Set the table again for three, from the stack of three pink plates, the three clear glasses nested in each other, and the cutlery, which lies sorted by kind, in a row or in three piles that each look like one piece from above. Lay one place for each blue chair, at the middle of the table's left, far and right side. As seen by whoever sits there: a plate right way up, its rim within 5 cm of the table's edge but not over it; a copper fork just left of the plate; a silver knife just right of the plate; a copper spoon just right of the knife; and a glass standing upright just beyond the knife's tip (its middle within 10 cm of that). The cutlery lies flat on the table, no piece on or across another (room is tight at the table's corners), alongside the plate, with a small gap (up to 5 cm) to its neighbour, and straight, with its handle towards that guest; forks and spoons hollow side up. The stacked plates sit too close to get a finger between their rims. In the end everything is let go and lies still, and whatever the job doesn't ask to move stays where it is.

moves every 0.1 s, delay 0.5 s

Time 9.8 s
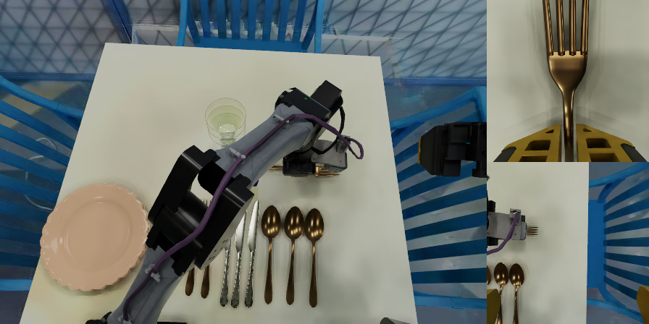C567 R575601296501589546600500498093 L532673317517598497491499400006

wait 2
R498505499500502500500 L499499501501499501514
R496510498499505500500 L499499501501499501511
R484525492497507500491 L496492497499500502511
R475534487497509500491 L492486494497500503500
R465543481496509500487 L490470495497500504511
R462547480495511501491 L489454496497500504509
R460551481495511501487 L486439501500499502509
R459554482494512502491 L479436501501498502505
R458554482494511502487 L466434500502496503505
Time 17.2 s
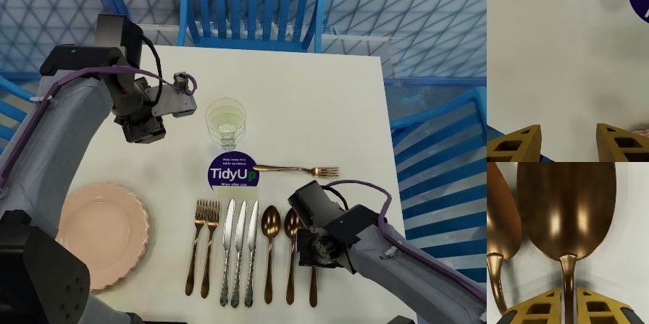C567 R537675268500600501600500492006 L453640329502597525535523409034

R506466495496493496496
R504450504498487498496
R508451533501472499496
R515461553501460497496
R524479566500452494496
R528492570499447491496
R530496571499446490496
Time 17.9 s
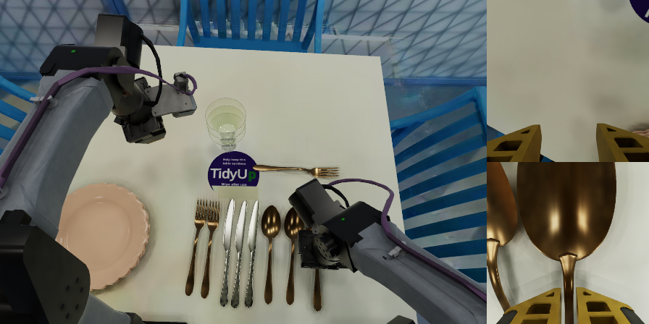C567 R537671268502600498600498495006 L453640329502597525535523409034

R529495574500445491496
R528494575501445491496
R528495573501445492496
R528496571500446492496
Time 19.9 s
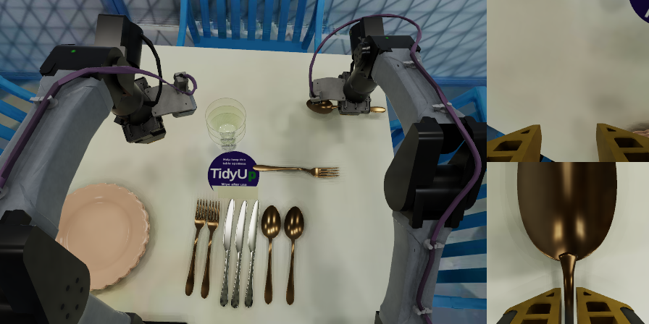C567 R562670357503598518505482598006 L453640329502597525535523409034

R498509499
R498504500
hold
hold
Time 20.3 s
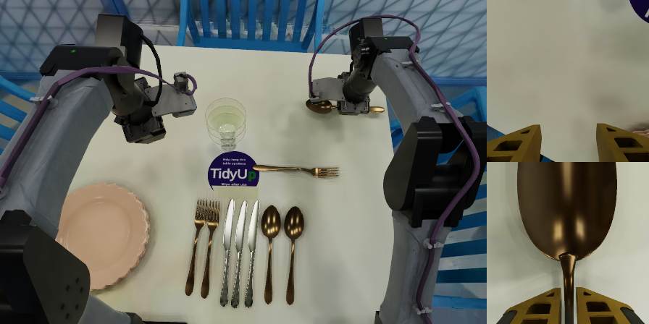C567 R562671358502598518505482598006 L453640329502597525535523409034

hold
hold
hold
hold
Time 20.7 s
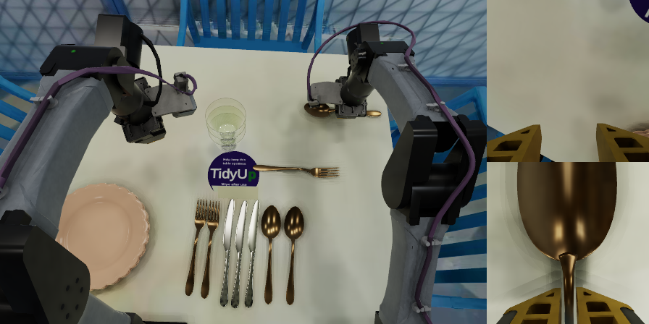C567 R561674357501599516505484598006 L453640329502597525535523409034

hold
R500499501500500500514
R500499501500500500511
R500499500500500500508
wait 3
R500492495498500500500
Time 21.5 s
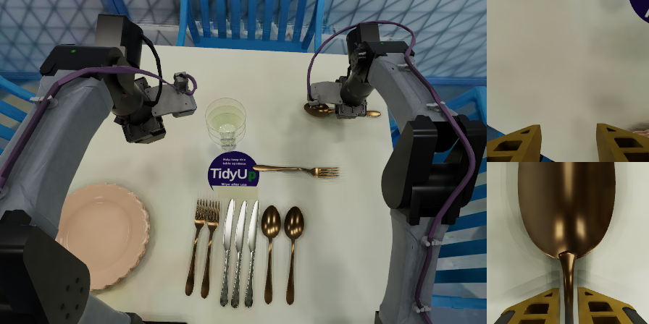C567 R561674357501599517505483598012 L453640329502597525535523409034

R500486490496500500500
R498470490497500501511
R496457488496500502511
R488447483498500508515
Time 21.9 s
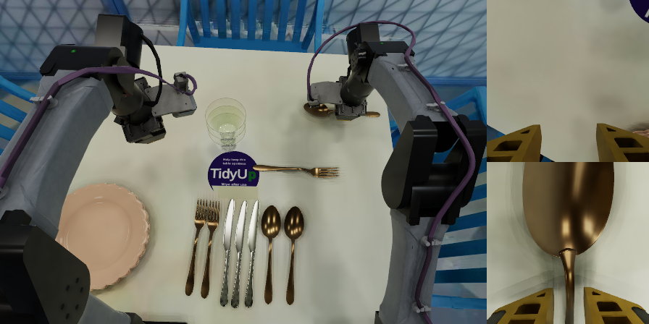C567 R561674357501599517505483598017 L453640329502597525535523409034

R479442478500499514509
R468452457498498522510
R460454442499498529506
R457462429497498533507
R458467432499499534505
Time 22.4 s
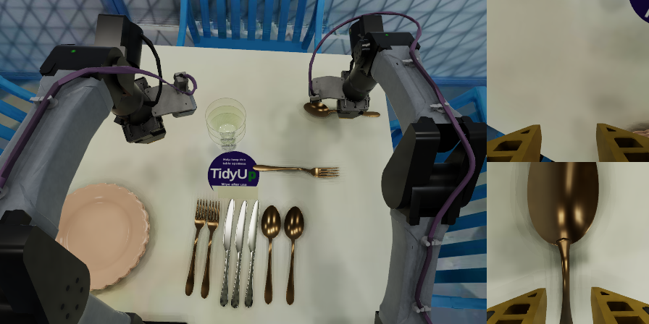C567 R561668358500599516505484599029 L453640329502597525535523409034

R464474441499500531506
R469480446499501527500
R478483461500501519500
R486486470501501512500
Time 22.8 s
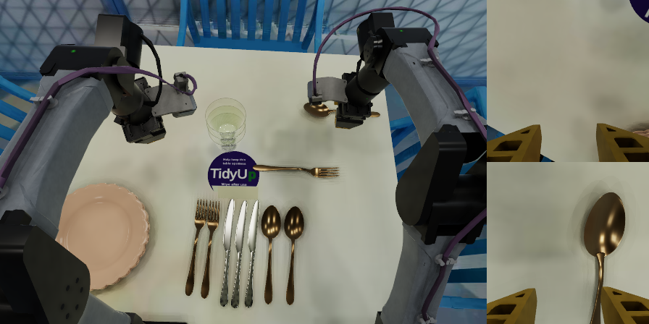C567 R552659343480598509505492600042 L453640329502597525535523409034

R493485486503501507500
R496486492503501505500
R498487496503501504500
R499487495503501503500
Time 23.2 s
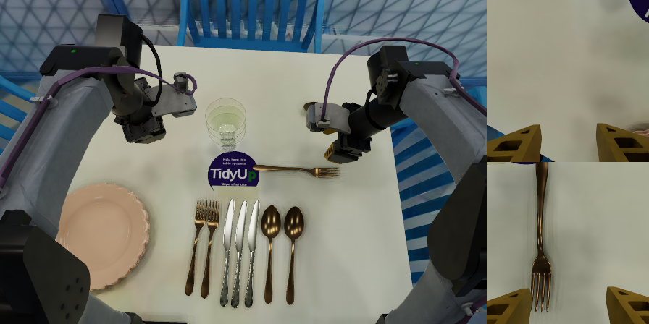C567 R543656323455589502506501600049 L453640329502597525535523409034

R499488495503501502500
R499488495503501502500
R499489496502501502500
R500493498
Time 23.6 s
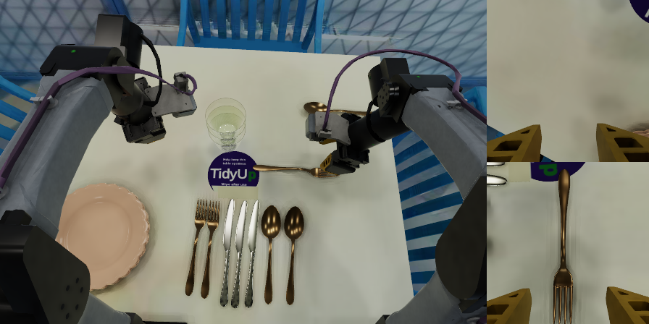C567 R541655318449586501506503600049 L453640329502597525535523409034

R500498498
R500501498
R500501498
hold
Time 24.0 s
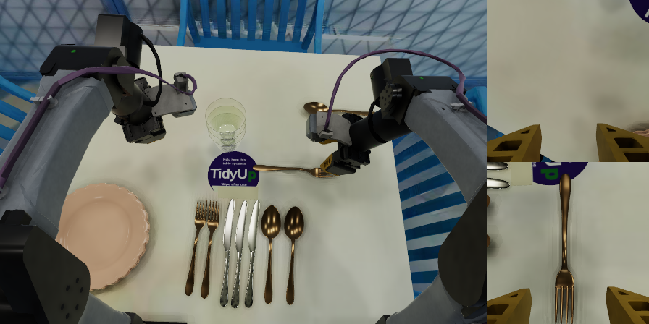C567 R540653318448585503506501600049 L453640329502597525535523409034

hold
hold
hold
hold
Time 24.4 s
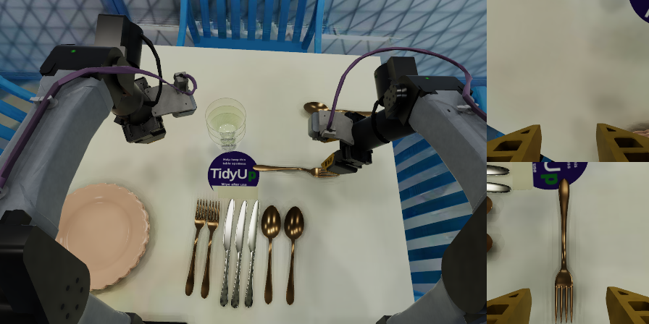C567 R541652317447585504507500600049 L453640329502597525535523409034

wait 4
R495507505502502500500
R491513511504503500500
R480527513505504500483
R470537517507503501483
R467543513505501500485
R472546511504501500493
R484542508501501500500
R493539503499501499500
R496526505
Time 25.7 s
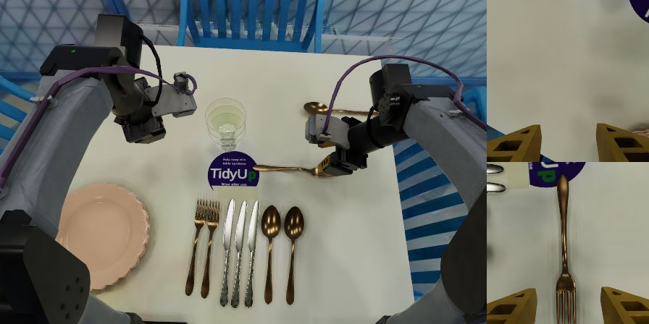C567 R538657317447585505510500600037 L453640329502597525535523409034

R497517506
R497512507
R497512506
R497512504
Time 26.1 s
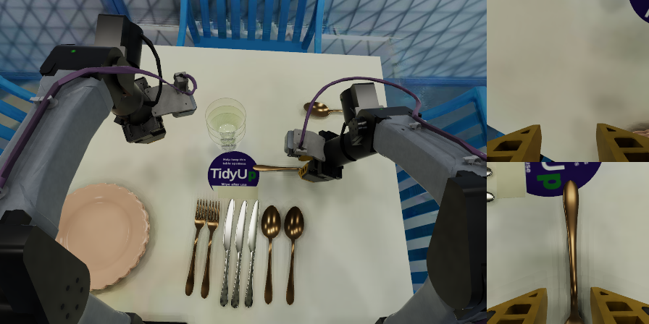C567 R531668315446584504509501600026 L453640329502597525535523409034

R497512504
R497511503
R498508502
R500504502
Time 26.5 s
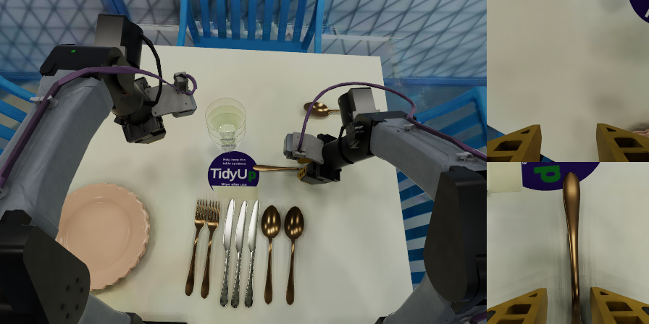C567 R531670316446584504510501600026 L453640329502597525535523409034

R501502501
hold
R502501499
hold
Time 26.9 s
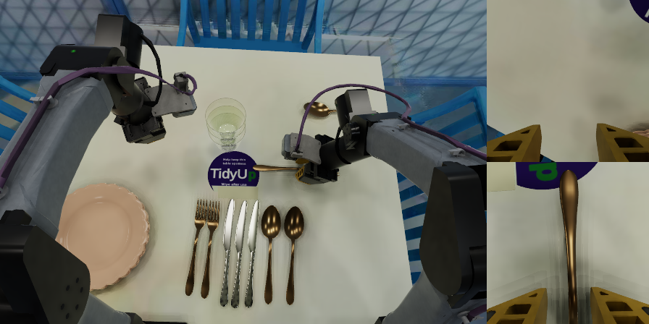C567 R530673316446584504510501600026 L453640329502597525535523409034

hold
hold
R500501499499500500474
R500501499499500500474
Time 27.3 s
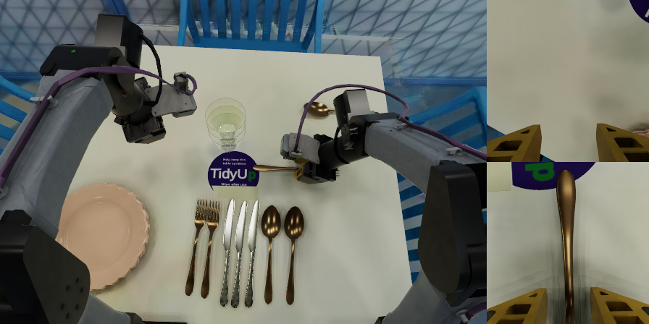C567 R530673317447584505510500600026 L453640329502597525535523409034

R500500499499500500493
hold
hold
hold
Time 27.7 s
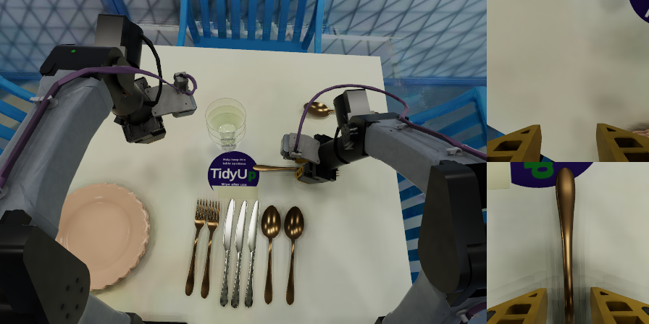C567 R530673317447585505510500600017 L453640329502597525535523409034

R503494495498499500496
R506488491496499500496
R511473492495500500496
R516458493495502500496
R528447515499513500496
R537440535504524499496
R542444555506539499496
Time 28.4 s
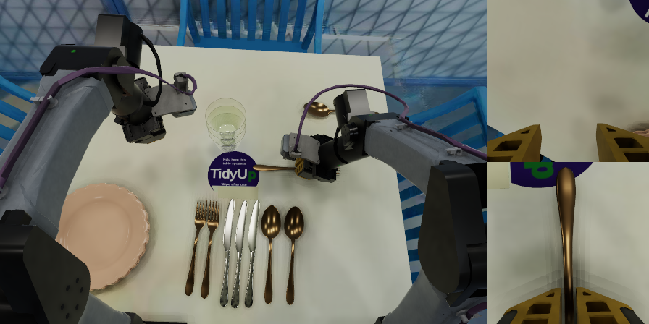C567 R530673317447585505510500600006 L453640329502597525535523409034

R542450567507551499496
R532460572506557499496
R525465578508560499496
R516470580509561499496
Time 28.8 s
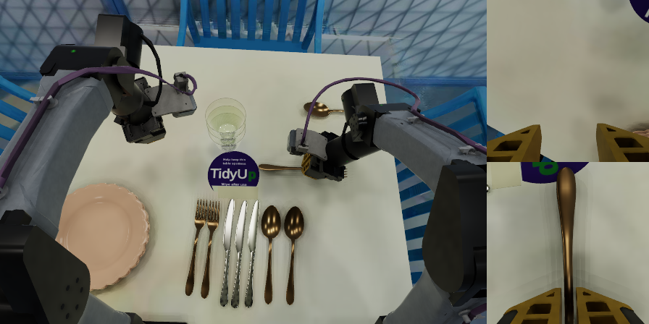C567 R535668317448585502516507598006 L453640329502597525535523409034

R509479578508561499496
R497489574507560499496
R491492571507559499496
R483494568508552498496
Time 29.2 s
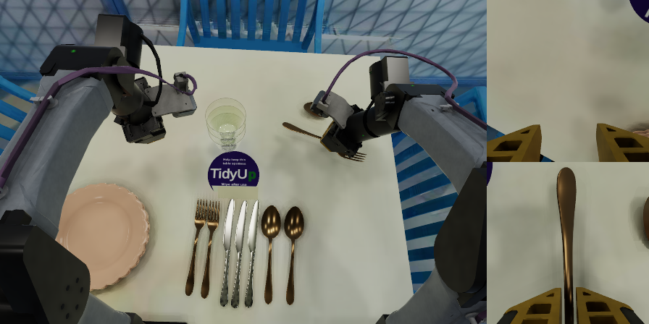C567 R545660333458587524558507581006 L453640329502597525535523409034

R478495565509545498496
R480501554509533499496
R485508543507524499496
R496514532505515499496
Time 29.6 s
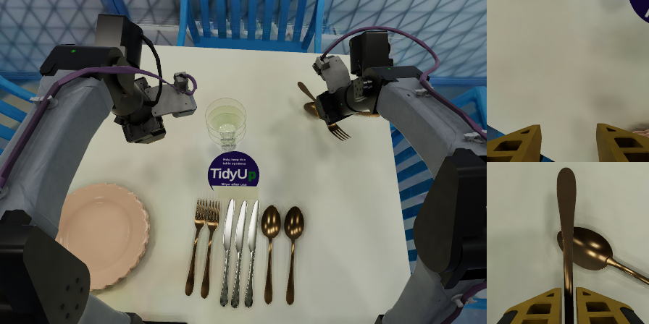C567 R544659352480589541592503538006 L453640329502597525535523409034

R502515529506509499496
R508511522505505498496
R509505519505504498496
R508497518506503499496
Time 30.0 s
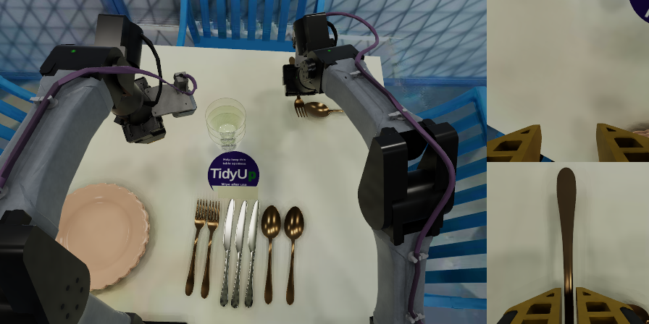C567 R531664370497586550600501504006 L453640329502597525535523409034

R509496514505503499496
R509495511505503499496
R509495511505503499496
R509495511504503499496
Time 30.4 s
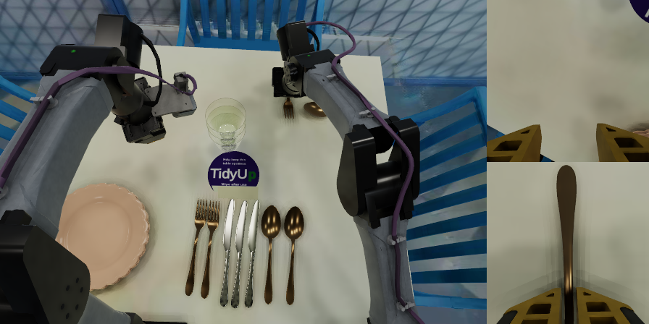C567 R529673375501587549600501497006 L453640329502597525535523409034

R509495511504503499496
R509495511504503499496
R508495509504503499496
R506496507503502499496
R503496505
R500496503
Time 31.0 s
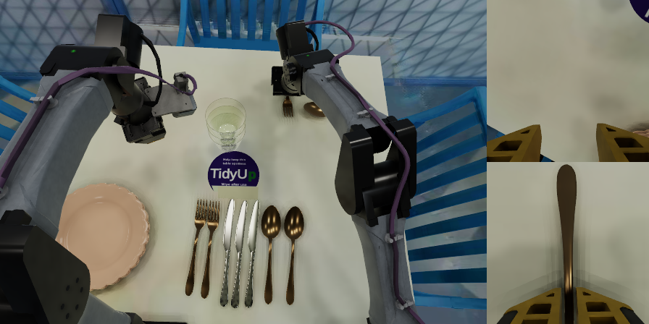C567 R529673377501586550600501497006 L453640329502597525535523409034

R498497502
R498497501
R498497501
R498497501
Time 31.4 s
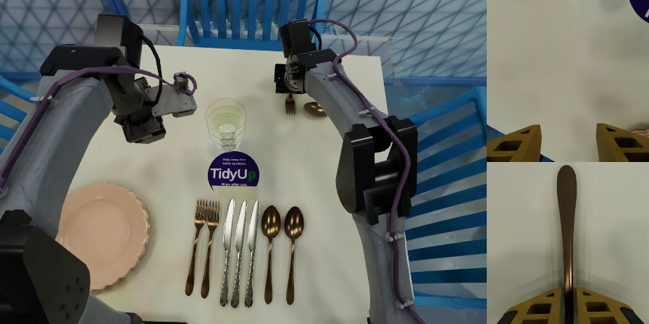C567 R531673378503585552600500494006 L453640329502597525535523409034

R498497501
R498497501
R498497501
R498498501
R498498500
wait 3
R499500499500499500514
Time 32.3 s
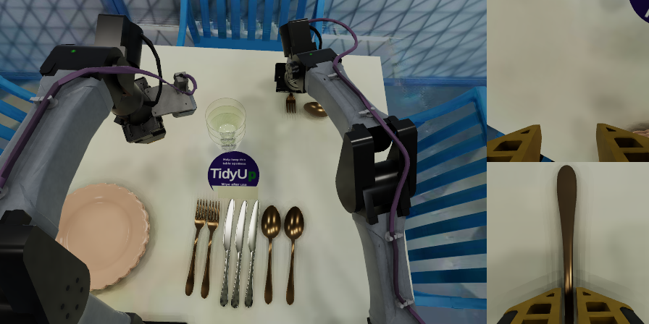C567 R531673379503585553600500494006 L453640329502597525535523409034

R499500499500500500511
R499500499500500500507
hold
R500501498
R500501498
R501494493498500500500
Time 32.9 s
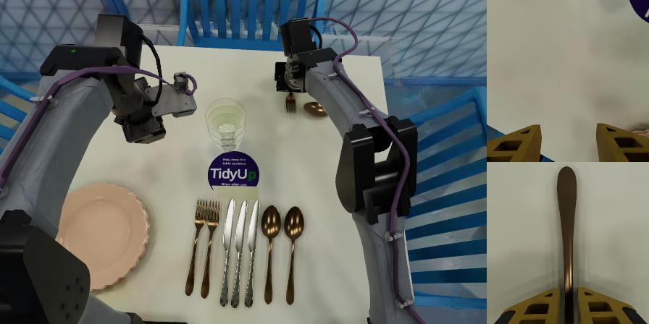C567 R531672379503584554600500494012 L453640329502597525535523409034

R501488488497500499500
R500471483497500499513
R500454478497500500513
R500439466498501500513
R499430457500501502507
R497444437497501502507
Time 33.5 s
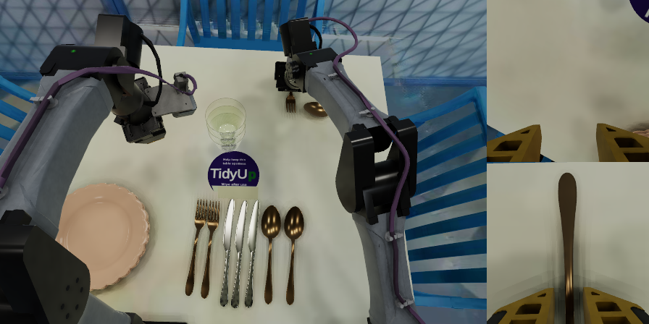C567 R531672380503584554600500494016 L453640329502597525535523409034

R496462424493502502500
R492482412489502502500
R488492408487503502500
R481495406486503502500
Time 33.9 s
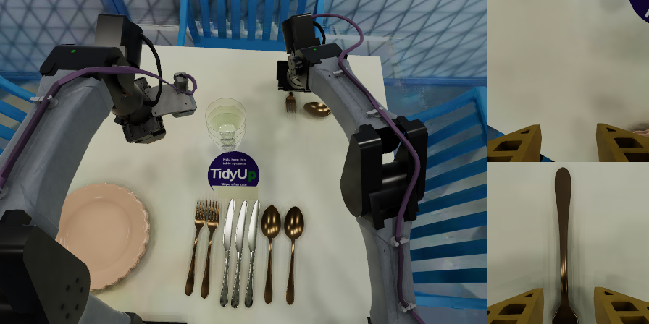C567 R532665374503586551600500494033 L453640329502597525535523409034

R477492406486504502500
R473491407486505501506
R473492406485505501506
R472494407484506500505
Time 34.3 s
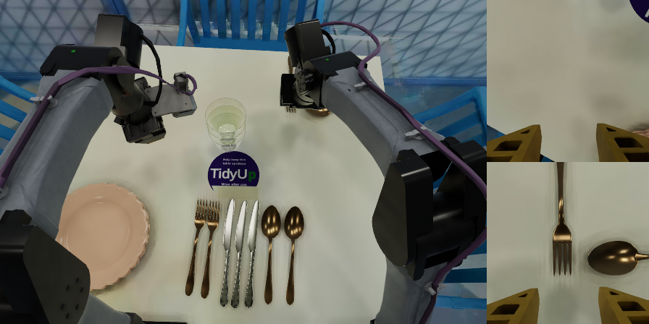C567 R531655351503589545600500493038 L453640329502597525535523409034

R472496407483507499500
R467497410483507499500
R464497412483506498500
R463496422483505498500
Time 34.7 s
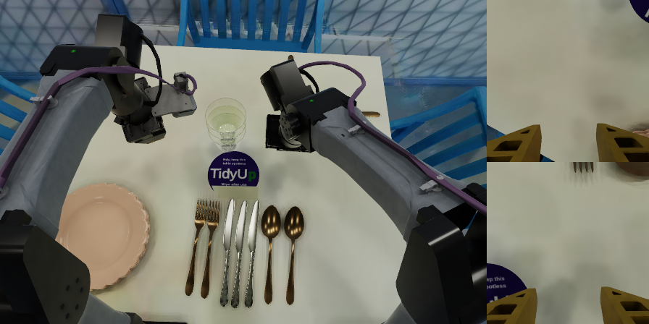C567 R521655325501594535600502494042 L453640329502597525535523409034

R462495430484504499500
R470493452488503499505
R478496467491501498505
R495500478492501496500
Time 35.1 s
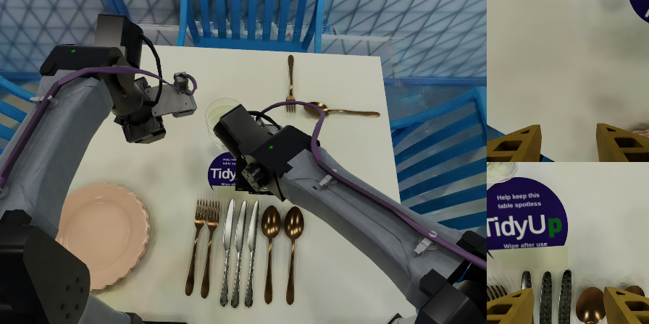C567 R506654300500597525600502494046 L453640329502597525535523409034

R505501484492502495500
R510500487493502495500
R509499488493502496500
R509500488493501496500
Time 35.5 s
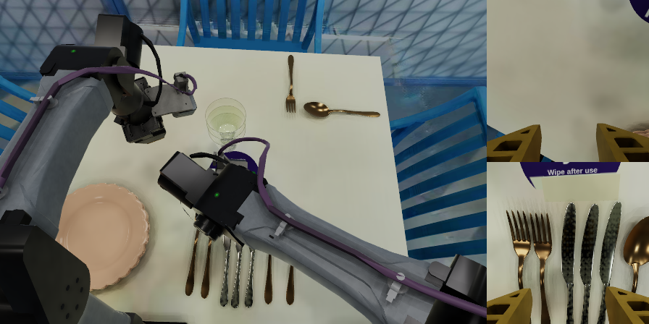C567 R490652283496598518600505496049 L453640329502597525535523409034

R509500488493501496500
R509500489494501496500
R508500492495501496500
R507500494497500497500
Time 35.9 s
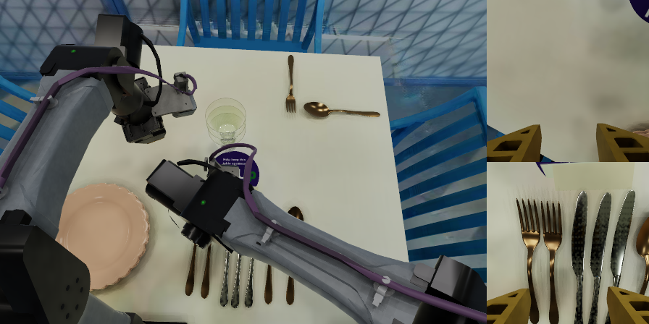C567 R488652281496598517600505496050 L453640329502597525535523409034

R504501497
R503501498
R501500500
hold
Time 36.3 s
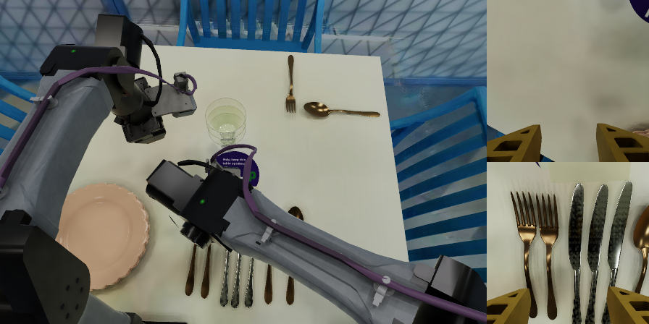C567 R489652279498599513600503495050 L453640329502597525535523409034

hold
R497505498500500501500
R493510496499501503500
R492523488497501504485
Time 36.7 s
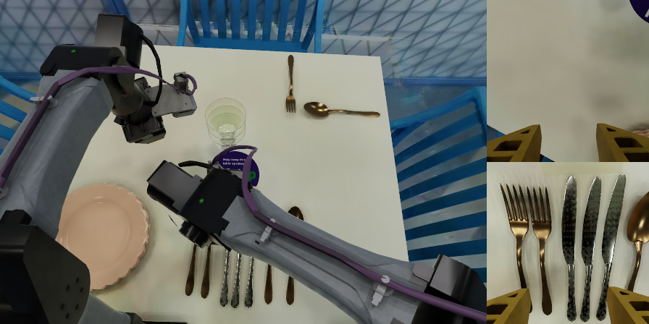C567 R490652278500599511600501494050 L453640329501597525535523409034

R491537482496502505485
R492547475494501504480
R490548473495501505488
R490544481497501504490
R492541487498500504500
R494532494499500503500
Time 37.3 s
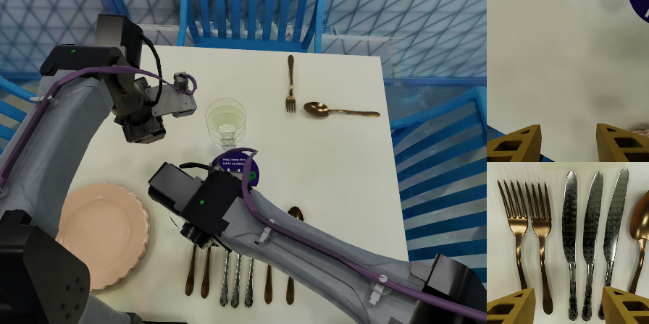C567 R490655276500600509600501493039 L453640329501597525535523409034

R498526496500500502500
R497516498
R497511499
R497508499
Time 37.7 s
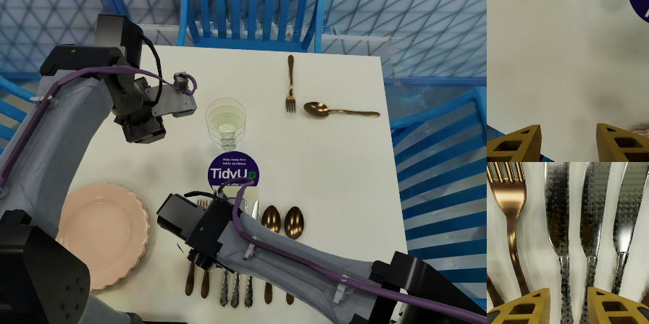C567 R491669267501600501600499493021 L453640329501597525535523409034

R498507498
R499507497
R499507497
R499506498
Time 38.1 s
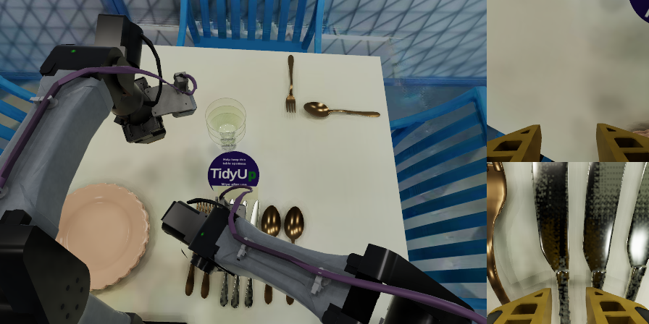C567 R491675266501600500600499493020 L453640329501597525535523409034

R498503499
R499502500
hold
hold
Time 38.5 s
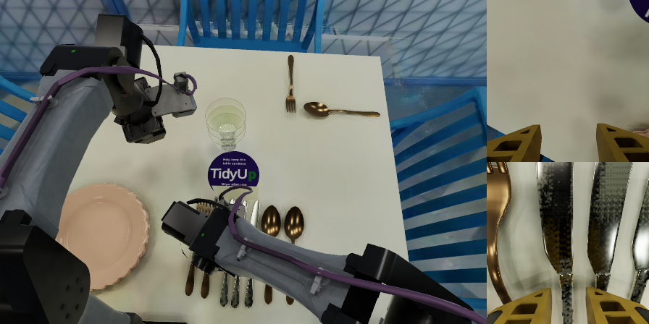C567 R491675266500600501600500493020 L453640329501597525535523409034

hold
hold
R501500499499500499481
R501500500499500499481
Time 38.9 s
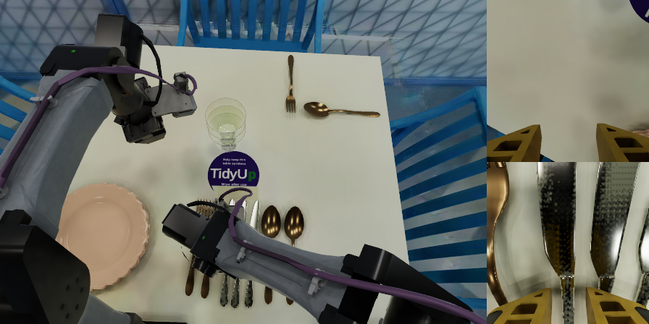C567 R490676266499600501600501493020 L453640329501597525535523409034

R501500500500500499492
R501500500500500499492
R501500500500500499492
hold
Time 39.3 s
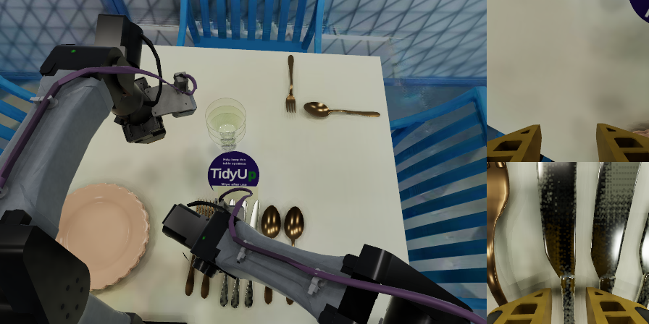C567 R490676266499600501600501493015 L453640329501597525535523409034

R505492497498500497492
R509484494497500495492
R510467495497496495492
R507450499498492497492
R519444510500480501492
R534442518501470505492
R557451528501462505492
R571464534501457504492
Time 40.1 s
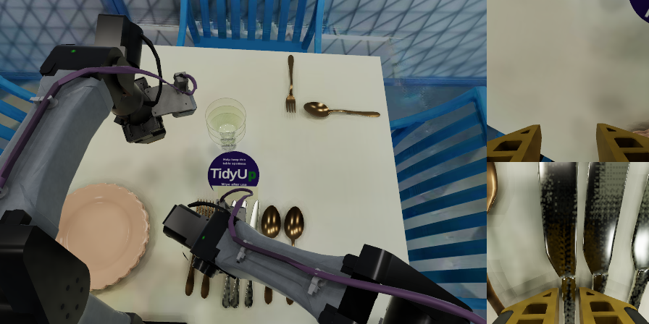C567 R492676265503600499600497493010 L453640329501597525535523409034

R578480536500453500492
R575486537499450499492
R569487542500449501492
R565487546501449502492
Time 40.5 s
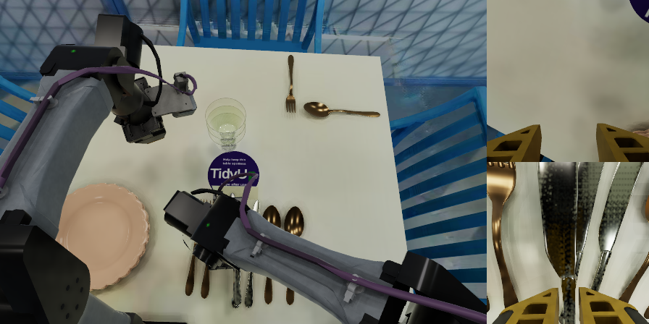C567 R497664269502600499600498509010 L453640329501597525535523409034

R562487550501450502492
R557487557502450502492
R553489560501451502492
R553491559500452501492
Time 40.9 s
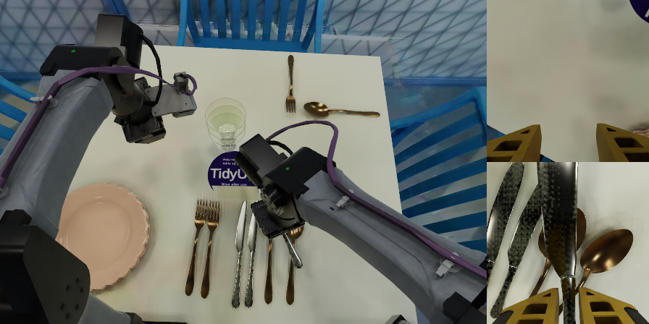C567 R520659284501600498591500542010 L453640329501597525535523409034

R549492560500453501492
R547493560499455501492
R541497562500459501492
R535500562500463500492
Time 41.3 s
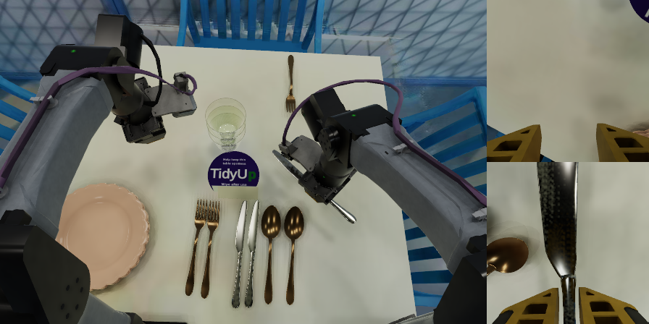C567 R541658301500600497568502573010 L453640329501597525535523409034

R527509555502470500492
R521516548503477499492
R514523528502485499492
R511526517502492499492
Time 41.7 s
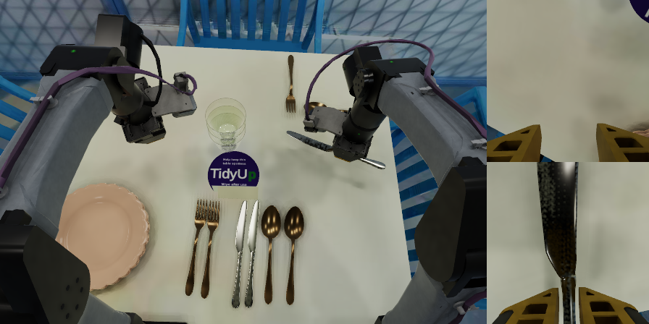C567 R556660325500600498536502593010 L453640329501597525535523409034

R508522504501496499492
R508520501501498499492
R508513500
R508506503
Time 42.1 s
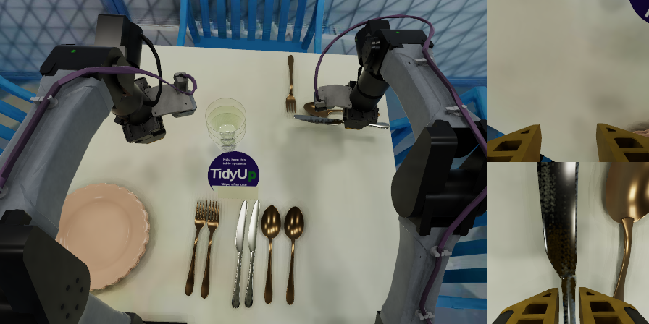C567 R562667345499600501511499599010 L453640329501597525535523409034

R508501506503498499492
R508500505503498499492
R508500503
R508500503
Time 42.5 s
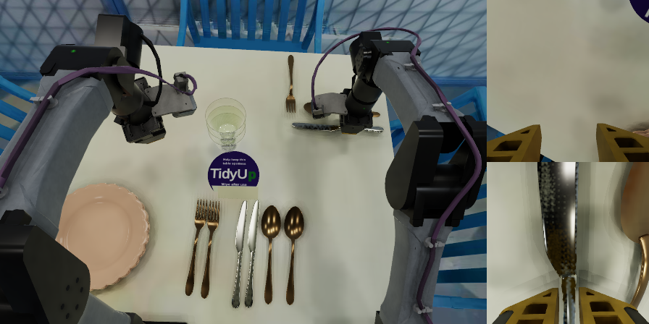C567 R563675345499600497508503600010 L453640329501597525535523409034

R507498503
R506496503
R503496502
R501496502
